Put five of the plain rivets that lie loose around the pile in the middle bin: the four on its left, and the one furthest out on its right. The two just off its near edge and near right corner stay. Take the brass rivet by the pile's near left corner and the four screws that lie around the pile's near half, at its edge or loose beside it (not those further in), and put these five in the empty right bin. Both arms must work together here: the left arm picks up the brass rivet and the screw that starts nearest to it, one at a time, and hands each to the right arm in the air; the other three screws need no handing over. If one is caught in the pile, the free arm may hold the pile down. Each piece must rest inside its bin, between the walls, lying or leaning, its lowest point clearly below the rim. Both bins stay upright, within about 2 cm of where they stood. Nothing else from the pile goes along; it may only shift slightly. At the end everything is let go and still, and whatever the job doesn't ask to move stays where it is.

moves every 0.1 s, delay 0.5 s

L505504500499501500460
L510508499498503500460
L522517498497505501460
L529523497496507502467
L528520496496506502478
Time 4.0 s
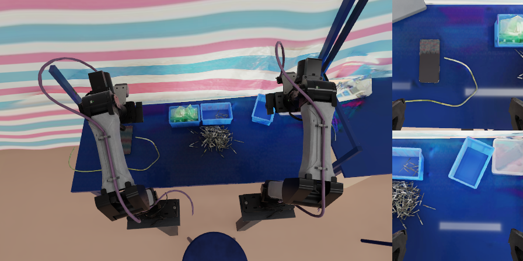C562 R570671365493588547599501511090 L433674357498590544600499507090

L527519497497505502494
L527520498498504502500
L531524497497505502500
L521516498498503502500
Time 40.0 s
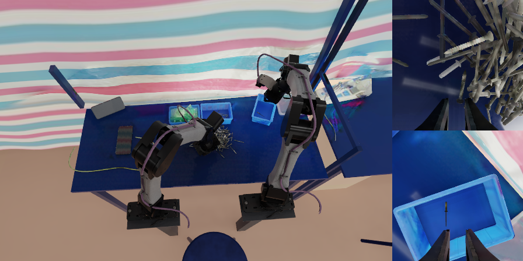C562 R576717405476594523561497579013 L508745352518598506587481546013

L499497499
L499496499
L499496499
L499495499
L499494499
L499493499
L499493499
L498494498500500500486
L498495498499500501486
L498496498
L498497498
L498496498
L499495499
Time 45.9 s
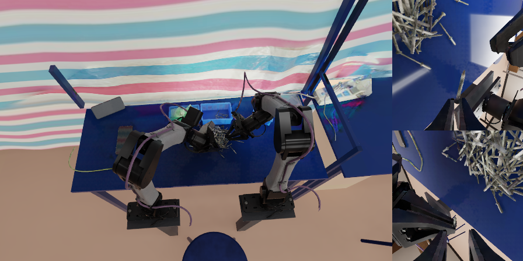C562 R528719357423559476562578495019 L519726346575565489565424496004

R495494491 L502495501
R495494491 L501496501
R496494491 L501497501
R496494491 L501497501
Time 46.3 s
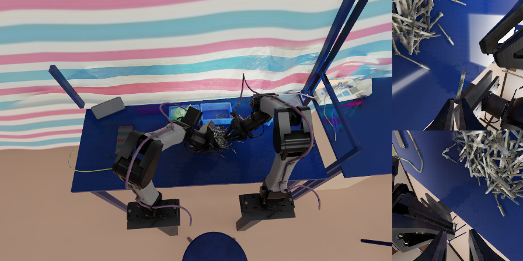C562 R527720357423559476562579494019 L519725346576563489563423495004

R495494491 L500498501
R495494491 L500498501
R496494491 L500498501
R495494491 L501498500
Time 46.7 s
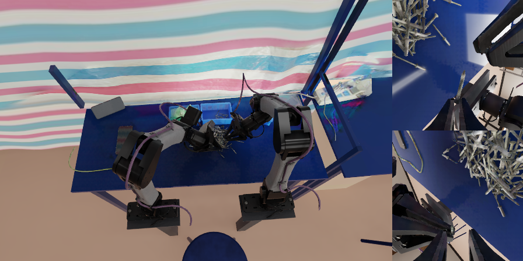C562 R527720357423559476561579494019 L519725346578562489562422495004

R496494491 L501498500
R496494491 L501498500
R495494491 L500498500
R496494491
R495494491
R495494490
R496494491
R496494491
R495494490
R496494491
R496494490
R495494490
R496494490
R492497489
R489499488
R488499488
R489498489
R489498491
R491497491
R490497491
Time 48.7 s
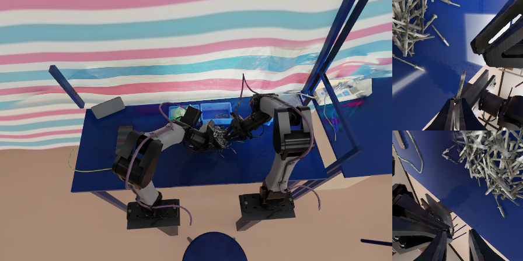C562 R526720357423559476562579494019 L519724347578561489561421495004

R490497491
R491496491
R493495492
R495494492500499502481
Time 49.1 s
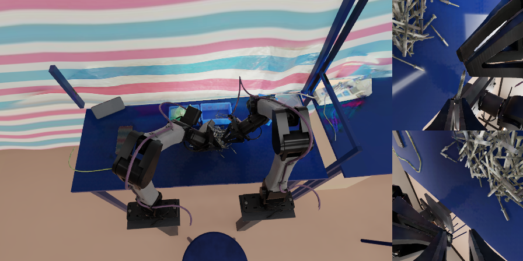C562 R524722356423559476562579494019 L519724347578561489561421494004

R496494492500499502481
R498496491500498501494
R501499491
R501499491
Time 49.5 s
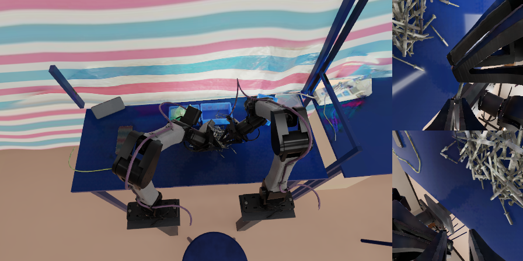C562 R522723355423559476562579494019 L519724347578561489561421494004

R501499491
R500499491
R500499491
R501499491
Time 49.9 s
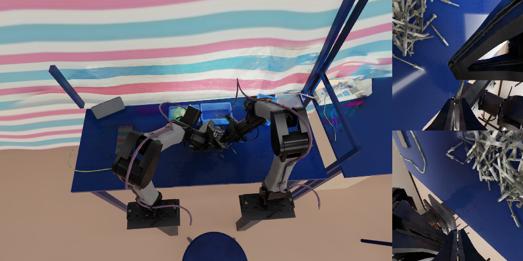C562 R521722355421556476559580493001 L519724346578561489561421495004

R501499491
R501499491
R501499491
R501499491
R501499492
R500499493 L500500502
R500499494 L500501503
R500499495 L500501503
R500499495 L500501503
R500500495 L500501503
R500500495 L500501503
R500500495 L500501503
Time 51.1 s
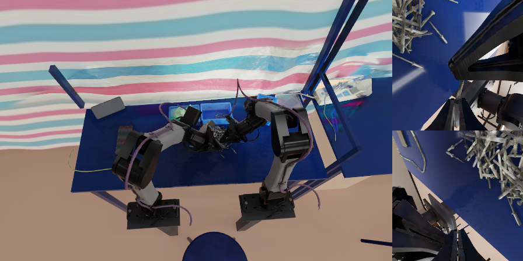C562 R521722355421556476559580493001 L519724346579561488560421495004

R500500495 L500501503
R500500495 L500501503
R500500495 L500501503
R500500495 L500501503
R500500495 L500500503
R500500495499499499514 L500500503
R500500495499499499512 L500500503
R500500496498500499508 L500500503
R500499504
R499498506499503501500 L501499498
R499498506498504501500 L501499498
